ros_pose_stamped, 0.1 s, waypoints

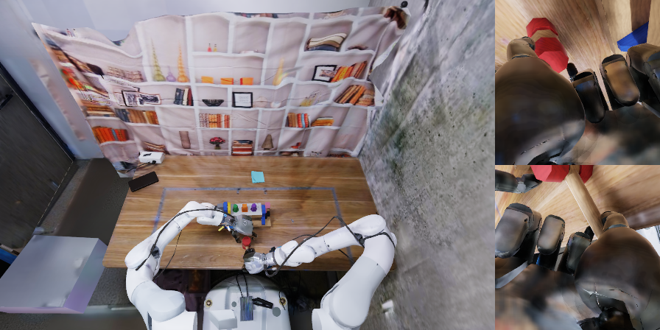R 323 -10 35, 25 6 -97, 20 -98 -1, 16, tips 45 -154 235, 46 -178 234, 36 -146 143, 59 -145 137, 72 -151 119. L 426 12 70, 0 -3 -100, 26 -97 3, 55, tips -49 141 227, -48 209 224, -21 159 126, 2 160 127, 18 171 111. Camera -65 37 1289, 62 -3 -78, -2 -100 2
right_pose: {position: {x: 0.3233, y: -0.0097, z: 0.0350}, orientation: {x: -0.986, y: -0.099, z: -0.130, w: 0.018}}
right_gripper: {position: 0.0162}
right_thumb: {thumb_x: 0.0446, thumb_y: -0.1538, thumb_z: 0.2354}
right_index: {index_x: 0.0456, index_y: -0.1784, index_z: 0.2344}
right_middle: {middle_x: 0.0361, middle_y: -0.1457, middle_z: 0.1429}
right_ring: {ring_x: 0.0594, ring_y: -0.1454, ring_z: 0.1375}
right_little: {little_x: 0.0718, little_y: -0.1511, little_z: 0.1186}
left_pose: {position: {x: 0.4256, y: 0.0119, z: 0.0702}, orientation: {x: 0.991, y: 0.131, z: -0.002, w: 0.014}}
left_gripper: {position: 0.0549}
left_thumb: {thumb_x: -0.0493, thumb_y: 0.1413, thumb_z: 0.2265}
left_index: {index_x: -0.0483, index_y: 0.2086, index_z: 0.2244}
left_middle: {middle_x: -0.0207, middle_y: 0.1595, middle_z: 0.1264}
left_ring: {ring_x: 0.0018, ring_y: 0.1600, ring_z: 0.1266}
left_little: {little_x: 0.0181, little_y: 0.1714, little_z: 0.1111}

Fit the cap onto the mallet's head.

right_pose: {position: {x: 0.3233, y: -0.0097, z: 0.0351}, orientation: {x: -0.987, y: -0.099, z: -0.129, w: 0.018}}
right_gripper: {position: 0.0000}
right_thumb: {thumb_x: 0.0443, thumb_y: -0.1527, thumb_z: 0.2360}
right_index: {index_x: 0.0455, index_y: -0.1790, index_z: 0.2347}
right_middle: {middle_x: 0.0359, middle_y: -0.1459, middle_z: 0.1427}
left_pose: {position: {x: 0.4189, y: 0.0130, z: 0.0672}, orientation: {x: 0.978, y: 0.209, z: -0.003, w: 0.011}}
left_gripper: {position: 0.0570}
left_thumb: {thumb_x: -0.0492, thumb_y: 0.1416, thumb_z: 0.2265}
left_index: {index_x: -0.0482, index_y: 0.2083, index_z: 0.2244}
